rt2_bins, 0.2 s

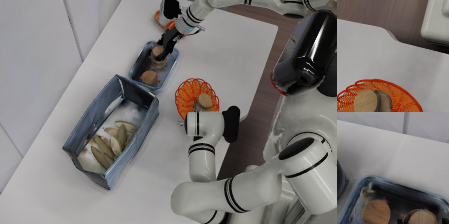R 488 -254 78, 50 17 -85, 32 -95 0, 60. L 272 -49 39, 13 -45 -88, -25 85 -47, 6. Camera 98 595 1227, 20 -47 -86, -92 -39 0

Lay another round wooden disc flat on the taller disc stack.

0 127 129 136 128 128 128 2 128 128 128 128 128 128 255
